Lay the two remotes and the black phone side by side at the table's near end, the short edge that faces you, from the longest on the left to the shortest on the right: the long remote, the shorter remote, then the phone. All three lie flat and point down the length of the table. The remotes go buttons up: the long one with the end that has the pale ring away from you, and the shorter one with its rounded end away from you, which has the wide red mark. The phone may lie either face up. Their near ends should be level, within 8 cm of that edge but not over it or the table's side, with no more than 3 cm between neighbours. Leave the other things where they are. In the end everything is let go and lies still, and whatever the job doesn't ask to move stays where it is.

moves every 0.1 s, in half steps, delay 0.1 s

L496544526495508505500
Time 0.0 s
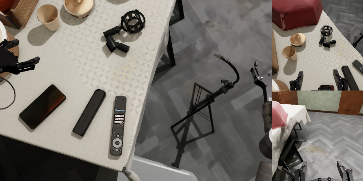C575 R603719328515529595599497486070e574711188 L427686324552560561577499436071e391684214

L492588551488518510500
L490612561484522514500
L490612561486522514500e461438569
L487598543485528518500e458420572
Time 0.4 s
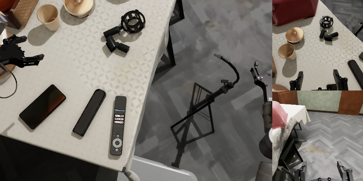C575 R603719328515529595599497486070e574711188 L426705336555568549567500426071e386676223

L482588522480534523500
L479562493479546531500
L474544470480554537500
L472534461486558540500
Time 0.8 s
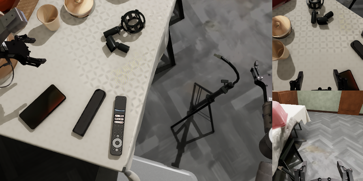C575 R603719328515529595599497486070e574711188 L423718335551583522540500408071e381659237

L470532457487558543500e517298586
L467530454493558543500e530320576
L463530450496570550500e539324573
L456530442501584559500e540320565
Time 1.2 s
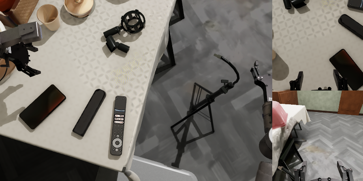C575 R603719328515529595599497486070e574711188 L421724329538593505512500401071e381647245

L453534436504592565500e541316559
L452534434512596567500e536318542
L454534434516598565500e532320529
L460536433522596562500e528320517
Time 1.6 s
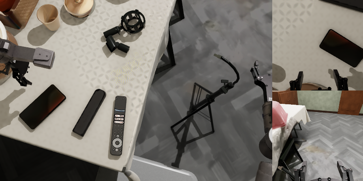C575 R603719328515529595599497486070e574711188 L412730320502600501463502407071e381643245

L487530441520574540500e535318520
L486522459516550527500e540320531
L486522461514546527500e544328539
L495516469509540522500e545344548
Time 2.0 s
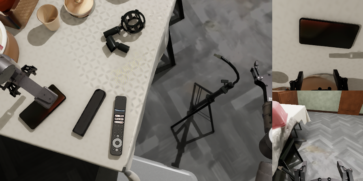C575 R603719328515529595599497486070e574711188 L409733314489599512442503419071e380633242

L507514479505534517500e546374554
L523514483500530512500e540414553
L523516485497520508500e526458539
L508510489495506503500
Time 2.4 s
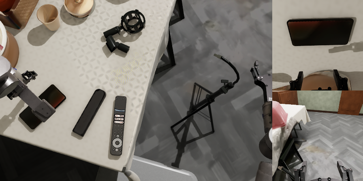C575 R603719328515529595599497486070e574711188 L410734312484597516430500429071e384620245

L501502496
hold
hold
hold
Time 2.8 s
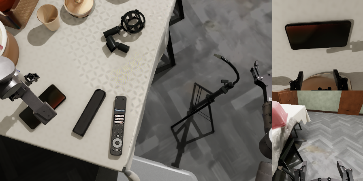C575 R603719328515529595599497486070e574711188 L410734311484597516430500429071e384620247

L499526492
L500550486
L501558484
L501552492
L501546496
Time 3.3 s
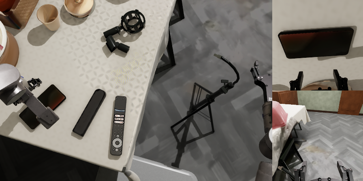C575 R603719328515529595599497486070e574711188 L410744309483597516430499429071e383627247

L503544496
L510532489
L517522484500496498500
L522510477500488498500
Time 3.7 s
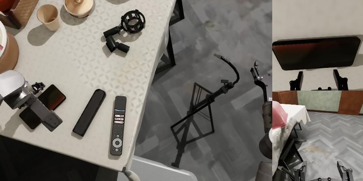C575 R603719328515529595599497486070e574711188 L411751308483597516431500428071e381636246

L525504470500478498500
L526502462500468500500
L527502458498460500500
L534500463498458498500
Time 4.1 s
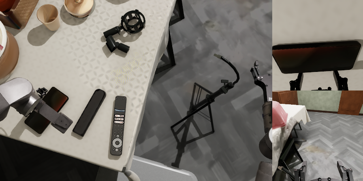C575 R603719328515529595599497486070e574711188 L415751300479597511449499414071e380641244

L537498471501460496500
L540500478503470496500
L535500483502480498500
L530500489500490498500
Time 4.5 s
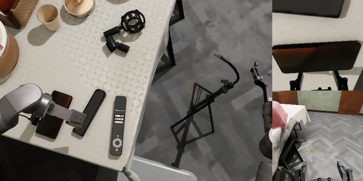C575 R603719328515529595599497486070e574711188 L421751295478597507470500405071e380651241

L521500495e503506507
L510500500e500494510
hold
hold
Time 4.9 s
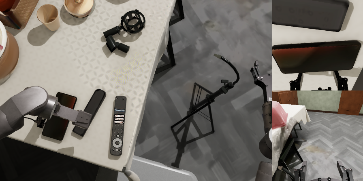C575 R603719328515529595599497486070e574711188 L423751295478597506471500404071e380653241

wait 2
L493488503
L487478504
L491468505500504500500
L498466502500508500500
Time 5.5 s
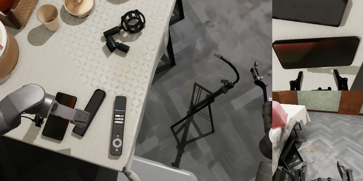C575 R603719328515529595599497486070e574711188 L422747295479598506471500404071e380646243

L510474500500528498500
L517482495500546498500
L520490487496560497500
L525496484494566497500
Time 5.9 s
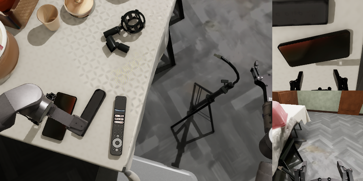C575 R603719328515529595599497486070e574711188 L426743295485598512444501417071e381634245

L527498484494568499500
L529498482494568497500
L533498483494568497500
L531498483494568499500
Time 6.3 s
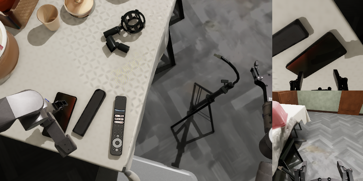C575 R603719328515529595599497486070e574711188 L432743292493599514411500454071e383626247

L539498484492568499500
L541496484494568499500
L549496484494568499494
L556496481494568501494
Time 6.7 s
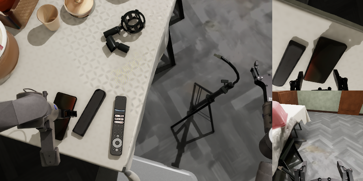C575 R603719328515529595599497486070e574711188 L440742289499599511400499503069e384626250

L564494480494564499495
L569494476492562499500
L552498478494548501500
L531500483497534504500e529482545
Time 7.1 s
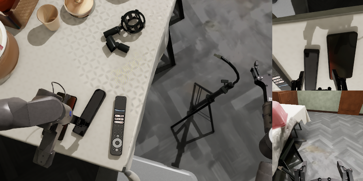C575 R603719328515529595599497486070e574711188 L453740285504600507410500543065e386629256

L514502488498516502500e508504513
L507500495
hold
hold
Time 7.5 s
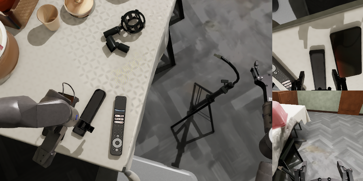C575 R603719328515529595599497486070e574711188 L455741284504600506413500549065e388628259

hold
L500516502509500495500
L501532504518498491500
L503538492521496485495
L502536490525498484495e453576414
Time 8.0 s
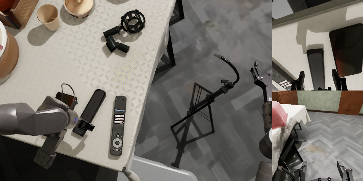C575 R603719328515529595599497486070e574711188 L455745286509598519413498550063e384636251

L504530488530498478500
L508524489534498475500
L504516488526492478500
L499512484515494484500
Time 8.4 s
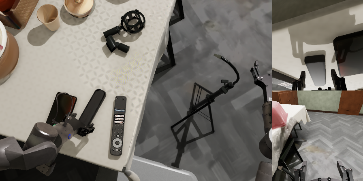C575 R603719328515529595599497486070e574711188 L455750286522589540413499550061e378652228

L499506494507498493494
L497506493500498498494
L498502500500498500488
L498500500500498500488
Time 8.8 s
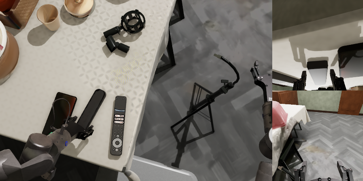C575 R603719328515529595599497486070e574711188 L455750285524587543413500549053e377653220

L500500500500500500488
L500500500500500500488
L500500500500500500488
L500500500500500500488
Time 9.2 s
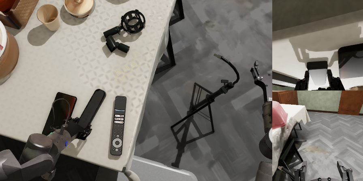C575 R603719328515529595599497486070e574711188 L455750285524587543413500549042e377653220

L500500500500500500494
L500500500500500500494
L500500500500500500494
L500500500500500500504
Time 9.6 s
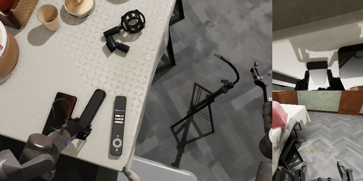C575 R603719328515529595599497486070e574711188 L455750285524587543413500549042e378653223

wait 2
L508484524498498502500
L515466547493496505500
L508454562489484508500
L497452560486472510500
L481450556480456509500
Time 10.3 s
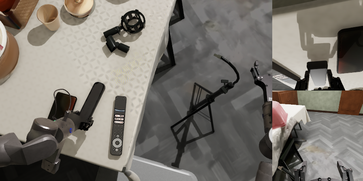C575 R603719328515529595599497486070e574711188 L456744292515593535407501537042e379655233

L469448552478444509500e519552535
L474448551475438504500e523564532
L478450549474438500500
L480452549474438496500
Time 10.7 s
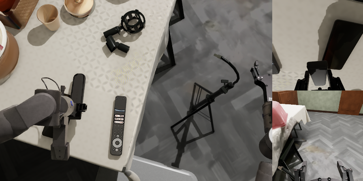C575 R603719328515529595599497486070e574711188 L450736298499599516400500494042e382658243

L474454547472438496500
L471454540469430491500e507408556
L469448542461418488500e509410548
L466440545458406481500e507416532
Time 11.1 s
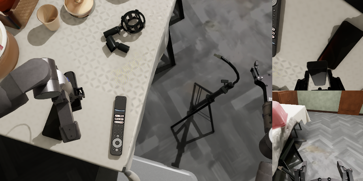C575 R603719328515529595599497486070e574711188 L449732302501600500405501468042e384651252

L464434549455394475500e503422519
L459430554456388469500e494440497
L459430556459386463500e487458480
L461438557470398461500
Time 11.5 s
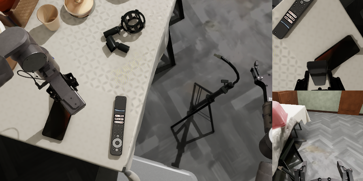C575 R603719328515529595599497486070e574711188 L446722306525595480439500421042e383644252

L464460545485424467500
L476474525489436468500
L474476522491436468500
L471486518495436467500
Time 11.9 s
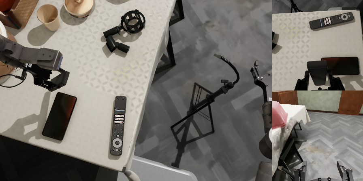C575 R603719328515529595599497486070e574711188 L441715314556583493486501401042e380641242

L471492516497436465500
L470500509501438466500
L470502509505438466500
L471504505509438467500e496474420
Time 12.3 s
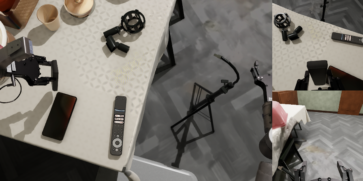C575 R603719328515529595599497486070e574711188 L436712319572565525532501405042e377640227

L473506504513438470500e501468431
L472518500515440472500
L474522498519440473500
L474526498522440473500
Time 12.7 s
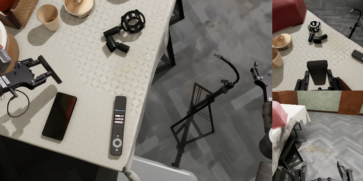C575 R603719328515529595599497486070e574711188 L430713322563544564571502429042e377637217

L478524499524440475500
L481526493524444479500e496500564
L488526486523452483500e497506605
L490540458511472492500
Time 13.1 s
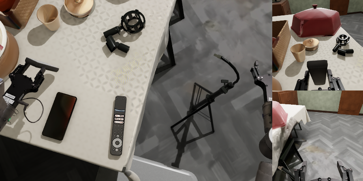C575 R603719328515529595599497486070e574711188 L423716323534519592594502465042e377638220

L489540442503486494500
L480534434492492501500
L481532430483498503500e501472492
L477530428470500509500e503444466
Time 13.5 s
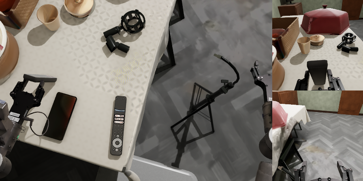C575 R603719328515529595599497486070e574711188 L420722311528522594596500471042e377636225

L477538426455500513500
L475546427445500518500
L476546433440500519500
L480546446440500519500e520432491
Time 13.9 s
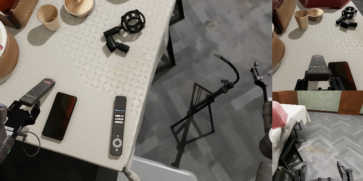C575 R603719328515529595599497486070e574711188 L416732297524558578596499471042e379624218

L485548453442500519500e513452518
L490556458442502519500
L493556467445502518500
L497546479460502512500
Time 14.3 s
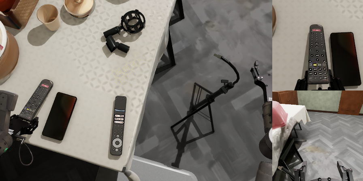C575 R603719328515529595599497486070e574711188 L413744287514588546596500472042e380618219

L498540488472502508500
L497530491483502505500
L499518496491502505500
L500508498
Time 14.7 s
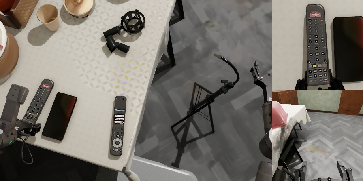C575 R603719328515529595599497486070e574711188 L412750285510594533596500471042e379622224

hold
hold
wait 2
L497502491
L495504483
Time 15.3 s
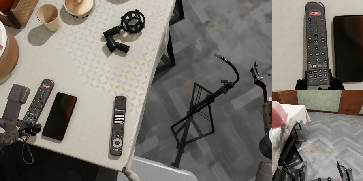C575 R603719328515529595599497486070e574711188 L412751284510594533596500471041e379622224

L493504481
L495502483
L497500491500500500514
L499500496500500498512
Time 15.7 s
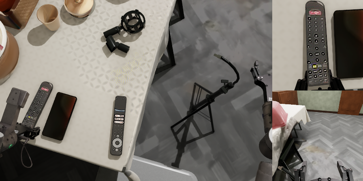C575 R603719328515529595599497486070e574711188 L411751282509594533596500471044e379621224

L498500498500500498509
L496500497
hold
hold
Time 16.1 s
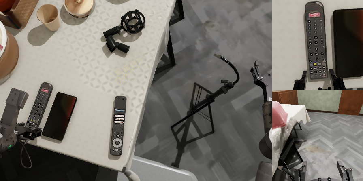C575 R603719328515529595599497486070e574711188 L411751281510594533596500471052e379620223

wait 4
L500484500
L500468502
L512466514500512502500
L523470522498526502500
L541480537496546501500
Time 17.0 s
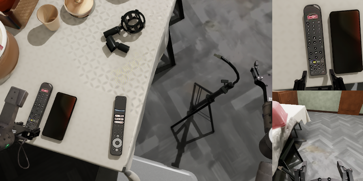C575 R603719328515529595599497486070e574711188 L414746282513595530593499462052e380619222

L547488548495560503500
L556494555495566503500
L556496555497568506500
L558496556497568506500
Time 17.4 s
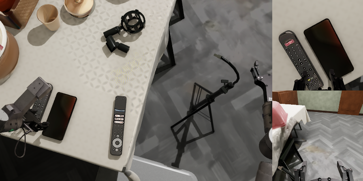C575 R603719328515529595599497486070e574711188 L424744291521596518565500424052e379625229

L558496556497566506500
L560496556497566506500
L563496550499568506500
L564494545501566506500
